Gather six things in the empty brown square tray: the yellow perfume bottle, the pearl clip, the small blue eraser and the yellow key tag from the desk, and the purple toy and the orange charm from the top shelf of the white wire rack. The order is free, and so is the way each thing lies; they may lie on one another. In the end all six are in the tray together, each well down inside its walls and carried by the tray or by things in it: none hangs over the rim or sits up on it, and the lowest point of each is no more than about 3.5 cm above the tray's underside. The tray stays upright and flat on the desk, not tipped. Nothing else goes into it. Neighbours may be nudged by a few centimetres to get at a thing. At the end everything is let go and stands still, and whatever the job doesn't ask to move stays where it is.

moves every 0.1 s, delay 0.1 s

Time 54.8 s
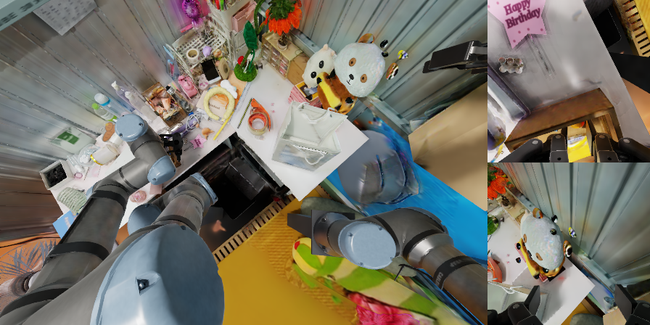C576 R598586318503588548600500492087 L411686299486599498517500401025

L501460502501495500500
L503450504504488500500
L510455509509472500500
L516462514514458499500
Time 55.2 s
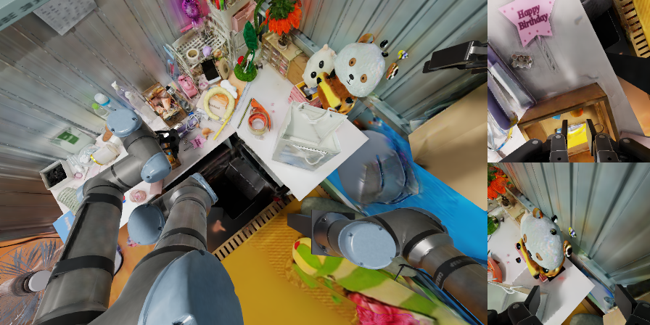C576 R598586318503588548600500492087 L411677300486599498523501403025

L522474519517447498500
L525483522519441497500
L527490524520437495500
L528494525521436493500
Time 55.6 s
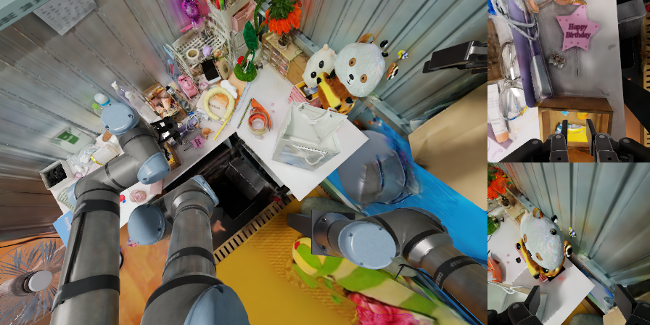C576 R598586318503588548600500492087 L416671304487599506562513423025

L529498525521435491500
L529501525521435490500
L527502523519440489500
L525503521518445489500
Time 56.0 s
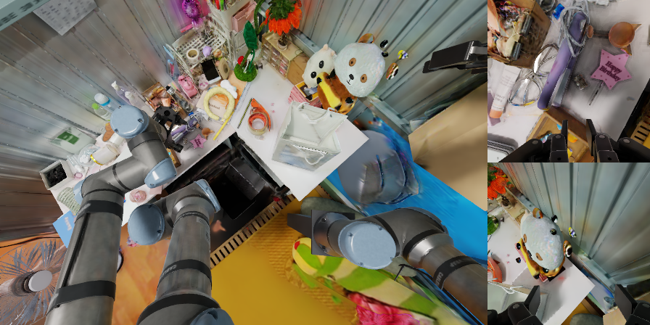C576 R598586318503588548600500492087 L423670310487598517594518470025

L521503516515456490500
L516502513512466492500
L511502508508478494500
L507501505504487496500
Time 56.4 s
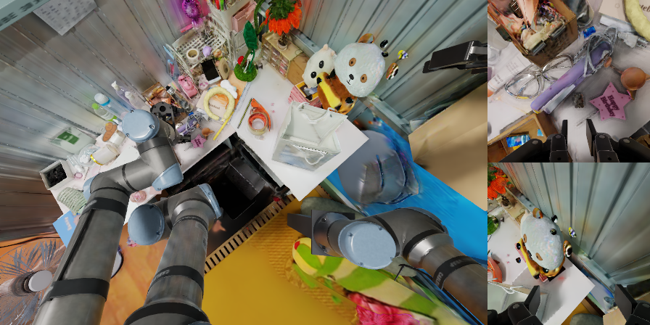C576 R598586318503588548600500492087 L427671314487596524599512506025

L504501502502493498500
L502501501501497499500
hold
hold
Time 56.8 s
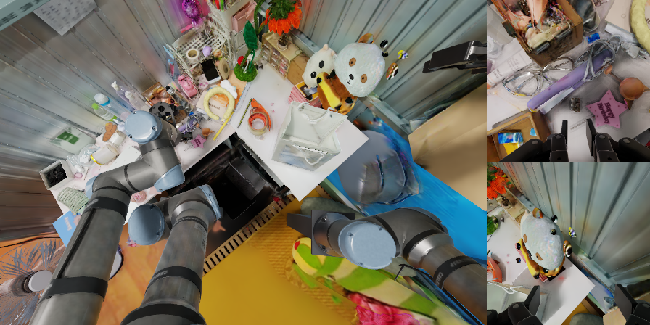C576 R598586318503588548600500492087 L428671315487596525599510512025

hold
hold
hold
hold
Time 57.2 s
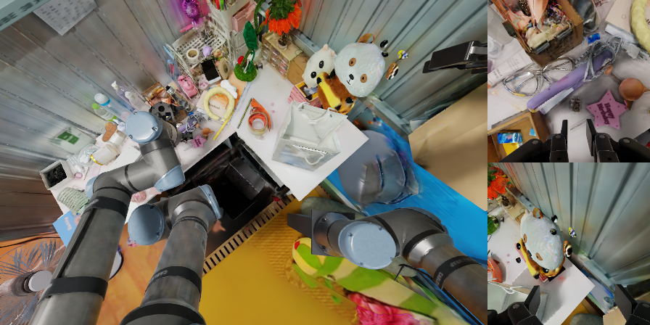C576 R598586318503588548600500492087 L428671315487596526599510512025

L498509503497499497500
L496519506494499494500
L494533510492498492500
L492543514491498491500
L493544513493498493500
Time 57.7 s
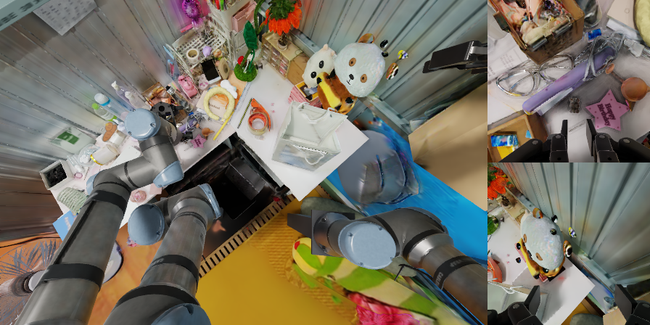C576 R598586318503588548600500492087 L428676316492598521599506513025

L495542511495499496500
L496534508498499498500
L498527505
L498518503
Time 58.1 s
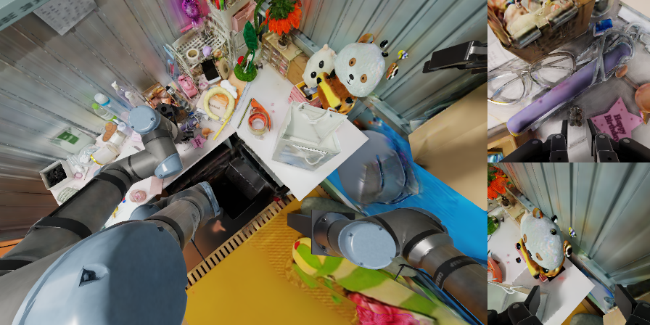C576 R598586318503588548600500492087 L427686319495598517599503513025

L499511502
L499505501500500500475
L499503501500500500475
L499501500500500500475
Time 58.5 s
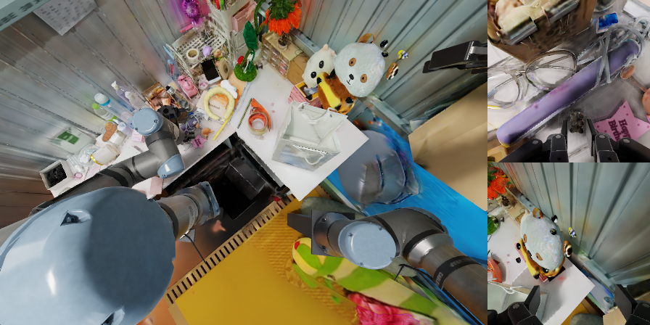C576 R598586318503588548600500492087 L426689319495598517599503514025

hold
L499500500500500500482
L500500500500500500485
L500500500500500500485
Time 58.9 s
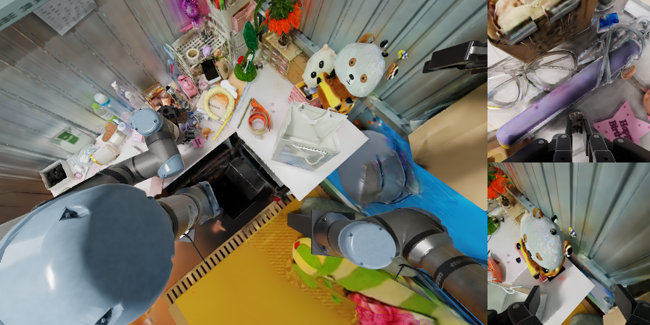C576 R598586318503588548600500492087 L426689319495598517599503514016

L501490500500500500485
L502480500
L498463494499503499490
L495449488499506498490
L481447479499515496490
L467448472499522494490
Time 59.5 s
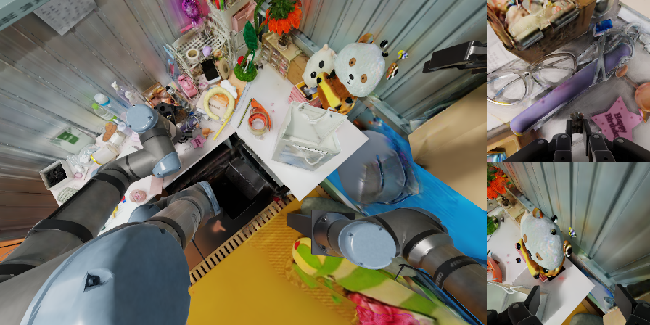C576 R598586318503588548600500492087 L425680318497599516599502510016

L456462468500526493490
L448475466500528492490
L453486470501524493490
L459493475502520494490
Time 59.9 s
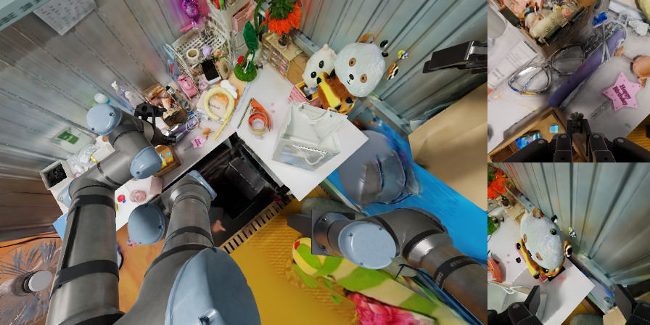C576 R598586318503588548600500492087 L415672310506599514599495489016

L472496483502514496490
L483497490501508497490
L491498495501504499490
L495498498
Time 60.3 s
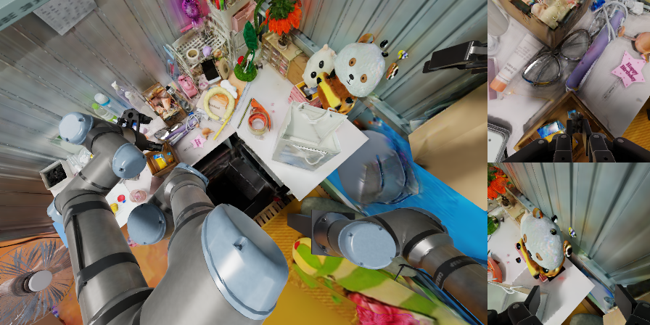C576 R598586318503588548600500492087 L408671306511598515597492478016

L498499499
hold
hold
hold
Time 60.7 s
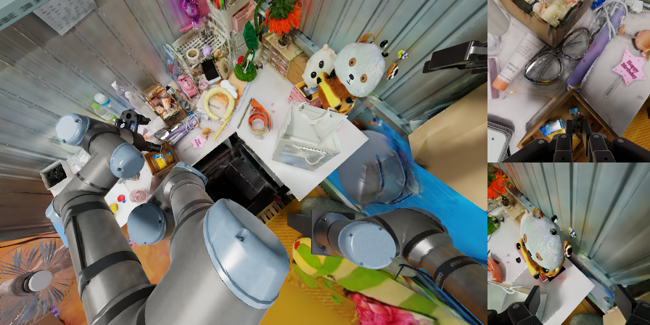C576 R598586318503588548600500492087 L408671305511598515597492477016

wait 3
L500511501
L500522501
L499531501
L500536500
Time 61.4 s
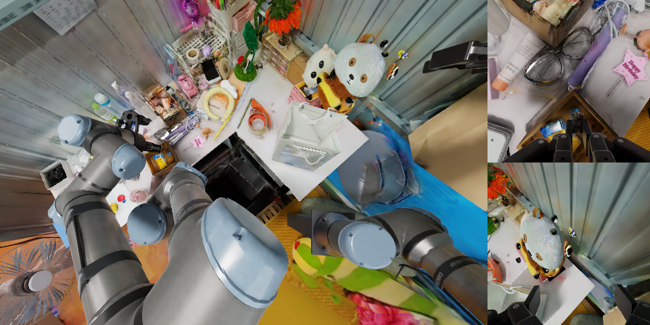C576 R598586318503588548600500492087 L407674306511598515597492478016

L500534500
L500531499
L500522499500500500514
L500514499500500500506
